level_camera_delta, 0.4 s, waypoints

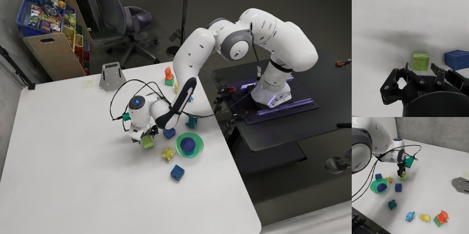R -159 979 472, -1 100 -1, 92 1 40, 78. Camera 1040, 0 84 54, 100 0 0

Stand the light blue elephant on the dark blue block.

R521445523501535498501
